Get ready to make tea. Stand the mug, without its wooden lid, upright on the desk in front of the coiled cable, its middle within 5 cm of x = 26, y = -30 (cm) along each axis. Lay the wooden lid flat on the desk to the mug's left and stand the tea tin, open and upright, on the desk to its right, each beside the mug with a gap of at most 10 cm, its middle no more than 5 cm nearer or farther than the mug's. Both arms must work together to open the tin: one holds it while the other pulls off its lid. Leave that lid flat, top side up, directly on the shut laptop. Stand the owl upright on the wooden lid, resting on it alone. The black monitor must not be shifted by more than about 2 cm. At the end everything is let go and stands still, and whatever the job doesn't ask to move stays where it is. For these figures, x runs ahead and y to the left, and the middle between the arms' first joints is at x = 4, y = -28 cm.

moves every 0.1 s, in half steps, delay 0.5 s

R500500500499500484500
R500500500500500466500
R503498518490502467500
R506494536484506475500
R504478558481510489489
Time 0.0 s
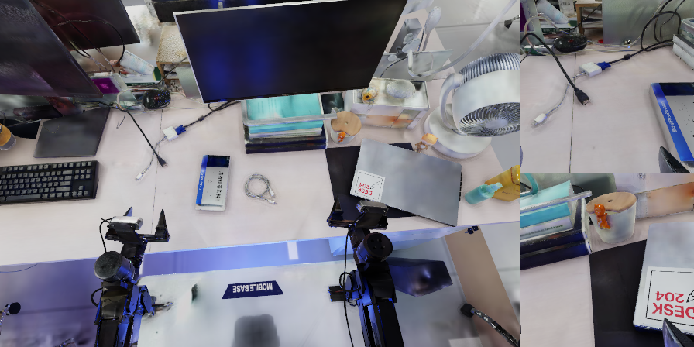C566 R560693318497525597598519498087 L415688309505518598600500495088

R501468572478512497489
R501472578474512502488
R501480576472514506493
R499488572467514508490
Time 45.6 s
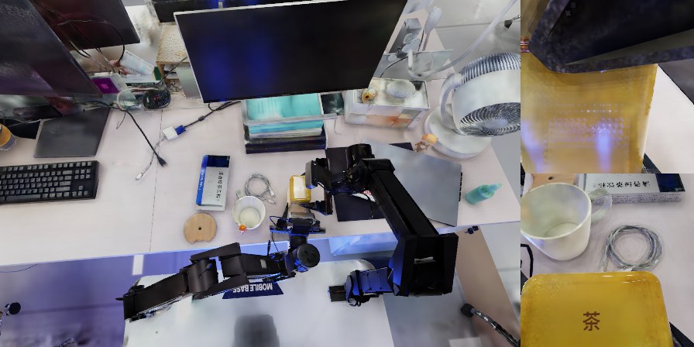C566 R523691321420559502504503600087 L524711319505512599600502495059

hold
hold
R500500500500500500481
R500500500500500500481
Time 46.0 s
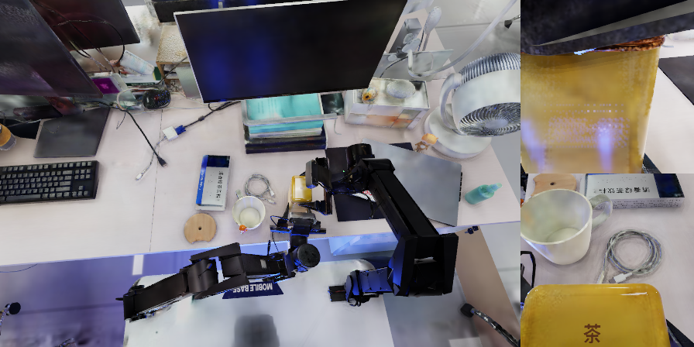C566 R522690321418557502504503600087 L525711319506512599600502494059

R500502500500500500485
R500502500500500500485
R500500498500500500485
hold
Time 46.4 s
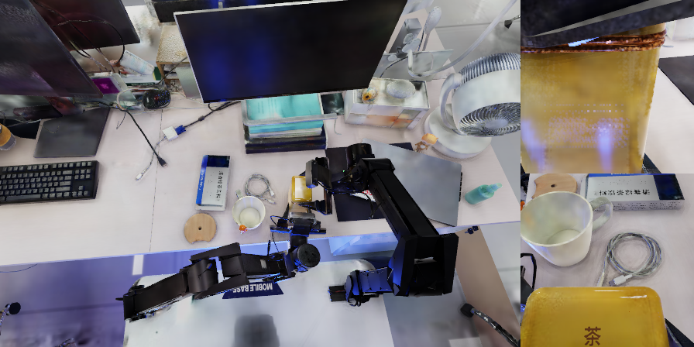C566 R522690322418557502504502600083 L525711319506512599600502494059

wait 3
R498498500 L500510500498502504490
R498496500500500502490 L502518500496504506490
R496490500500500506490 L502526498495504510490
R492482499501498510490 L502534498495506512490
R488474499501498514490 L502542498493508516490
R484466501501498518490 L504550496493508518490
R482458499503498520490 L504556494491510519490
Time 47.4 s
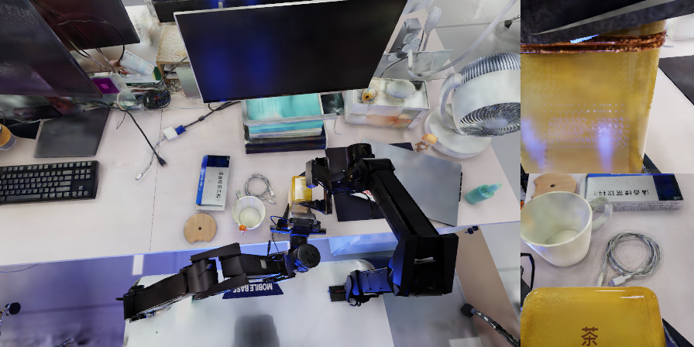C566 R522690322418557502504502600083 L525711319506513599600502494059

R480450499502496524490 L504562494491512521490
R476440498500496526490 L504562492491512521490
R474430498502496530490 L502562492491512521490
R474426498500496530490 L501562492491512523490
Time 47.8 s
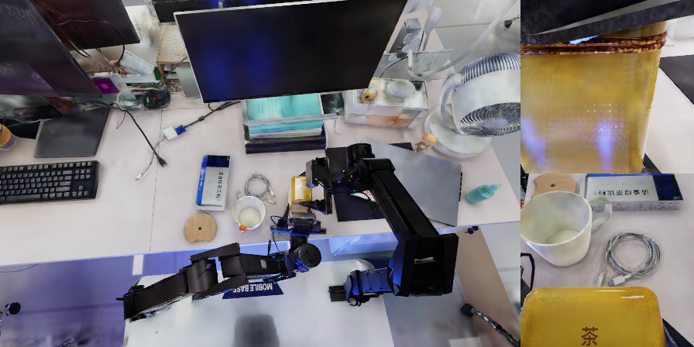C566 R522690322418557502504501600083 L525711319505513599600502494059

R474420496500496528490 L501562492491512523490
R478424497500498524490 L499550492493510520490
R482432495499498520490 L495544492495508518490
R496468498498500504490 L498524494497506512490
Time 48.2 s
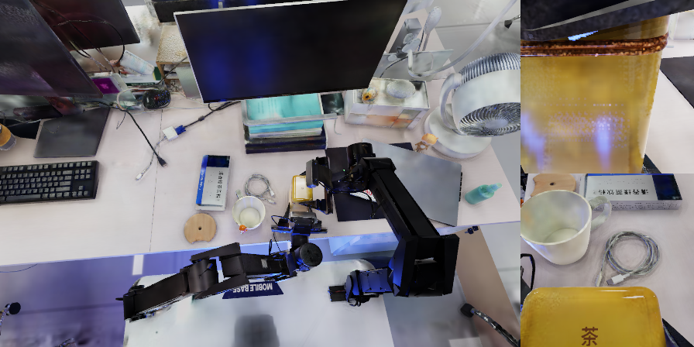C566 R522689322419558502503501600083 L526711319505513599600500495059

R506502500497502492490 L496524496497506512490
R508506502501502490490 L496518496497504510490
R508504504501502492490 L496512496499502508490
R510504505501502492490 L494508496499500508490
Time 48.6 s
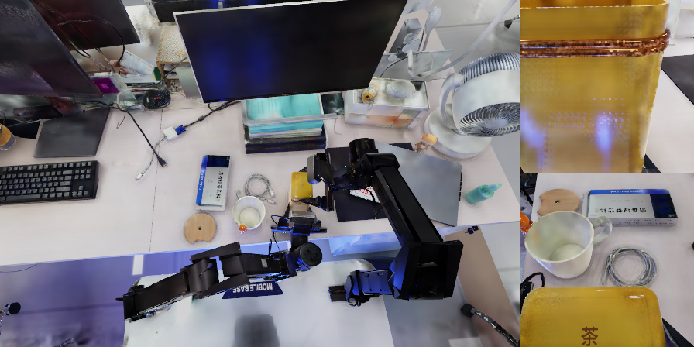C566 R520679321414550502502500600083 L525712320505513599600501494059

R510504505501502492490 L494502496500498504490
R510506505501502490490 L494498498502498502490
R508504506501502490490 L494496498
R508504506500502494490 L494496498
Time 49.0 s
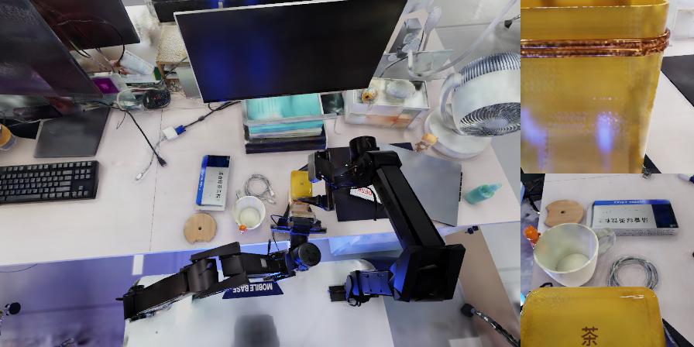C566 R520679321415553501502502600083 L525712320507513599600501493059

R506502504 L494498498
R504502504 L494498498
R504502504 L494496498
R504502504 L496498498
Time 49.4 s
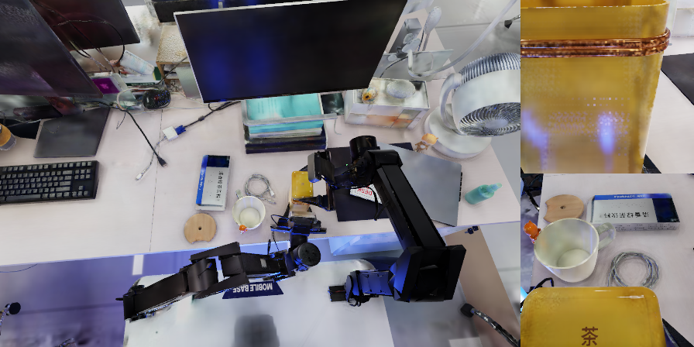C566 R521679321417556501503503600083 L525711319507513599600503493059

R504502504
hold
hold
hold
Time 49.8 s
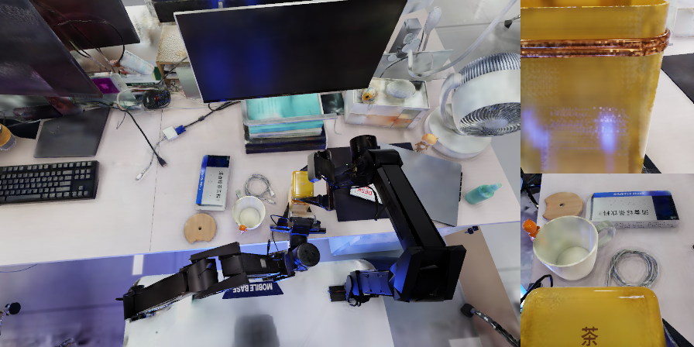C566 R521679321417556501503503600083 L524711319506513599600503494059

hold
hold
R520498501 L500502500
R540494503 L500504500
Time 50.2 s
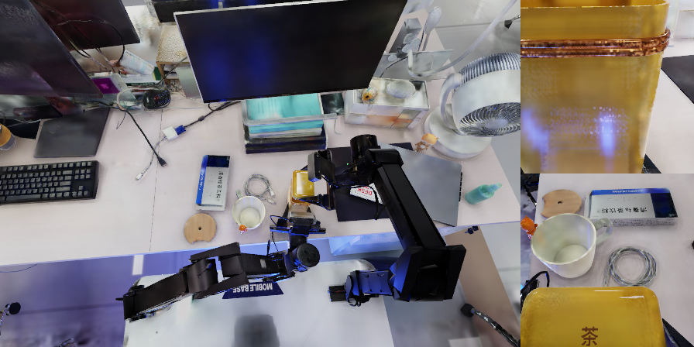C566 R522679321418557501503503600083 L524711319506513599600502494059

R554486509500512500490 L500504500500500500530
R555478512500522500490 L500504500500500500530
R559486518500534500490 L500504500498500500522
R563498520500540502490 L502508500498500502505
R565514524498542502490 L500502472
R564518526500542502490 L498494444
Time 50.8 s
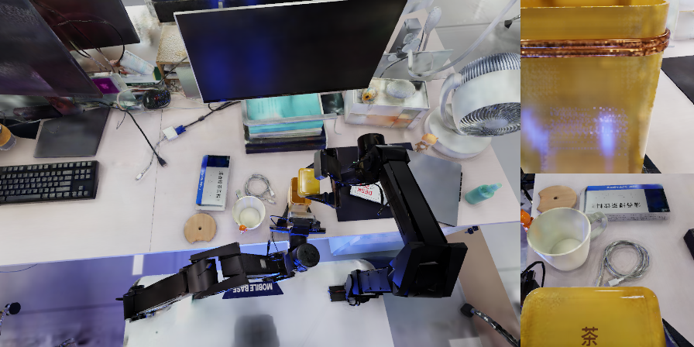C566 R530678324418558506509502600083 L524711319506512599600501494074

R564520526500544500490 L500476444486508503500
R564520526500544500490 L500464466472512504500
R566522528500544500490 L495462492460514505500
R566524526500544500490 L494474496455516507500
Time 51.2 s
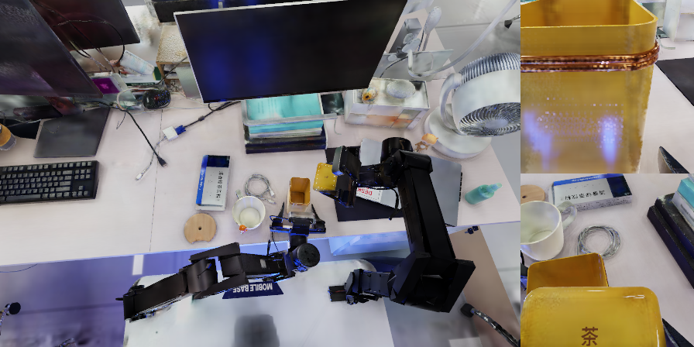C566 R540678327422557524531502595083 L524711318505512599600502495087

R566524526502544500490 L471484484467516508500
R566524528502544500490 L450486471480518507500
R568522530502544500490 L440486466486518505500
R570522528502546500490 L444480466488518505500
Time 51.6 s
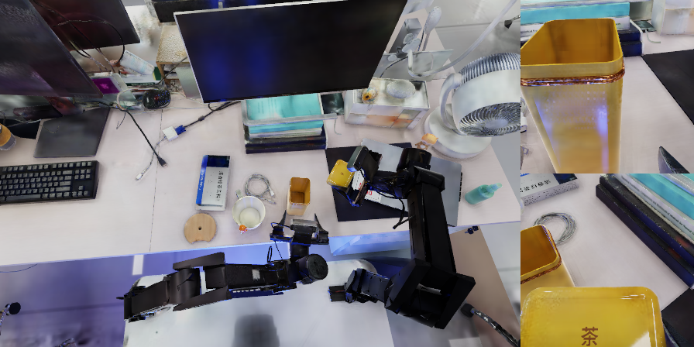C566 R552682332431558544556503583083 L525702310512525596599501488087

R570520528502546500490 L442480468490518505500
R570520528502546500490 L438484472490520507500
R572520529502544498490 L433488478490520507500
R572524527502546498490 L433490484490518507500
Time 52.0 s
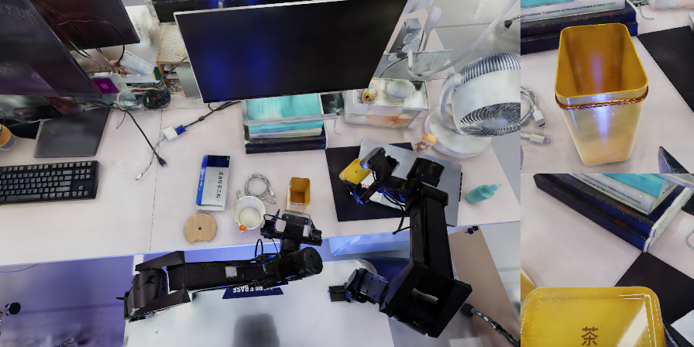C566 R565688336446558561576503564083 L517697306520541589597500478087

R572522527502546498490 L430494492489518509500
R572522529502546498490 L428496493489520509500
R574522529504546498490 L428500497489520509500
R574522527504546498490 L430502498489520509500
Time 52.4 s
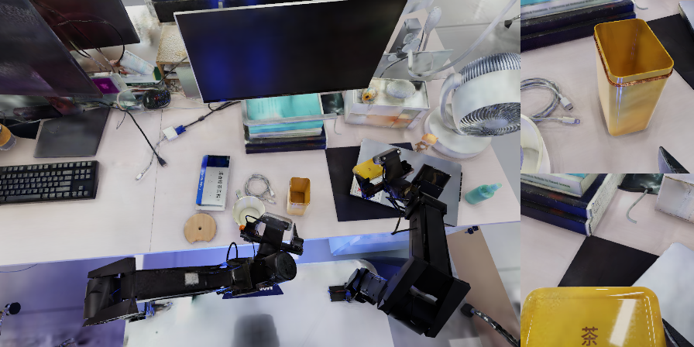C566 R577693341466559573591503541083 L505691300530546584594499466087

R573522525504548498490 L430504500489520511500
R573522525504548498490 L430504500489522511500
R567532520504542498490 L430508500489522511500
R557538520504538498490 L428508499489522511500
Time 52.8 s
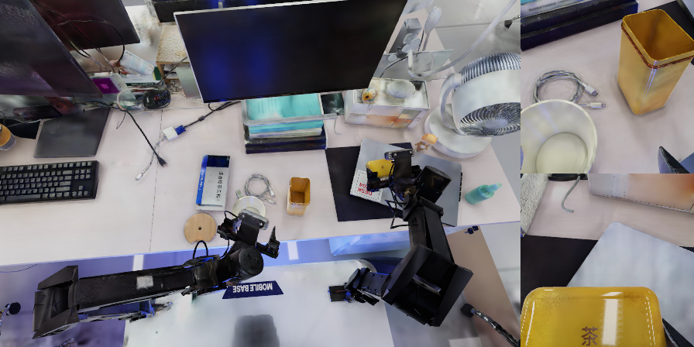C566 R590699346488560579599502514083 L491687299538551577590499457087

R535534514506524496490 L430510498489522511500
R518528507506510496490 L430510496489522511500
R508516504506504496490 L430512494487524511500
R504508506506502496490 L430514492487524511500
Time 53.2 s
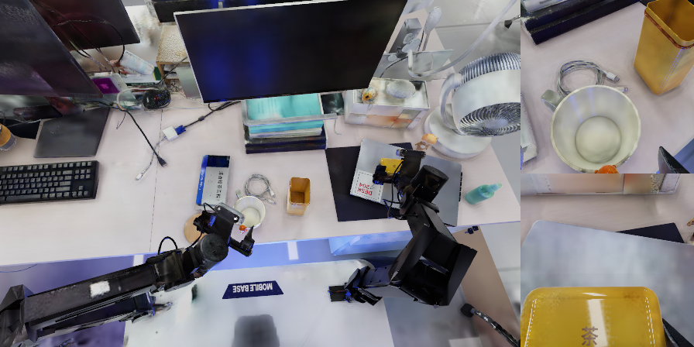C566 R603706349510561579599502485083 L477685300544556570585499447087

R504504504 L433514490487526511500
L435510490489526511500
R500504498 L437506490489526509500
R500504496 L437504490490526507500
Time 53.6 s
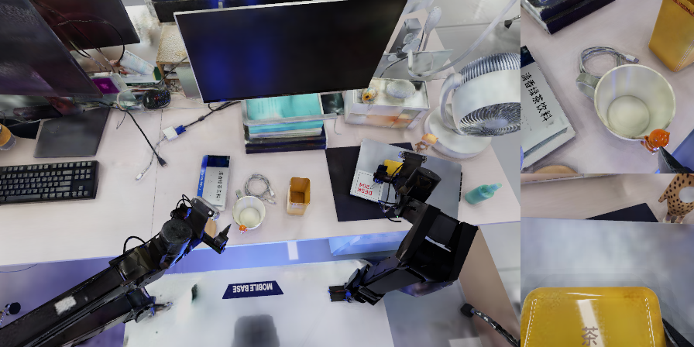C566 R606713351518560578597501477083 L462684302549560563580499439087

R500504496 L437504488490528505500
R500502498 L439504486490528505500
R500502498 L441504486490528505500
R500504498 L439502488490528503500
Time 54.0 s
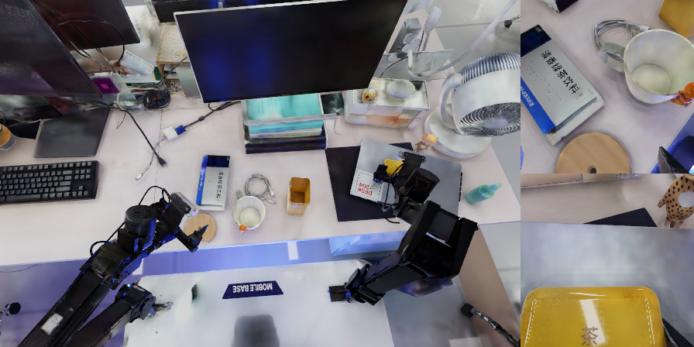C566 R607713352519558579597501476083 L447684302551567554573501431087

L439500488492528501500
L441498488494528502500
L449496489494524502500
L459496489494520500500
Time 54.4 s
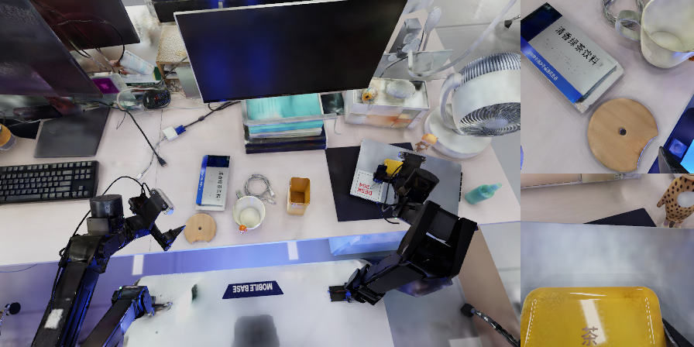C566 R607713352519558579597500476083 L431685303553573544563500423087

L469496490494516498500
L485498491494512496500
L488498493496510496500
L486498493494506496500
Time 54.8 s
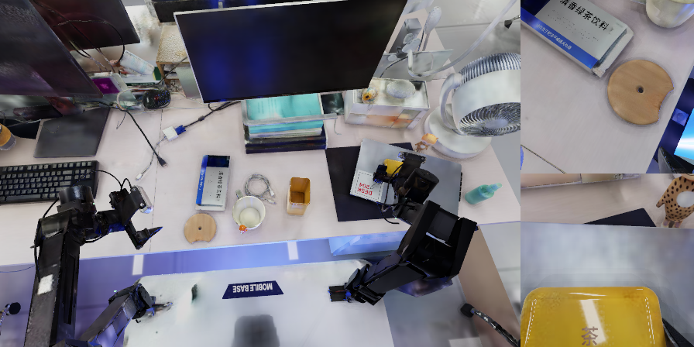C566 R607713352519558579597500476083 L417684302554577534553501415087

L484498493494506496500
L488498493494504496500
L492498494494504494500
L492498494494504494500
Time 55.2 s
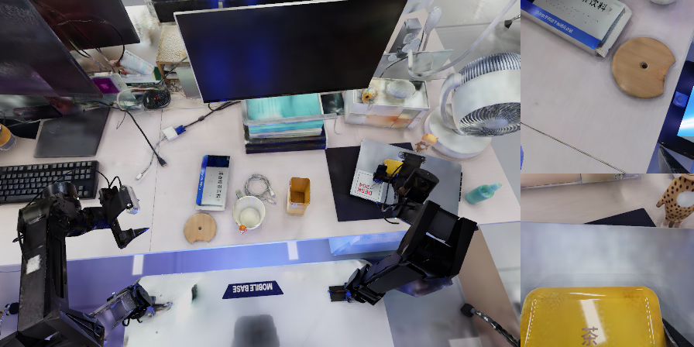C566 R607713352519558579597500476083 L413684302555578530547501412087

L492498494494504494500
L492498494494504496500
L500498494494502494500
L504498494494500494500
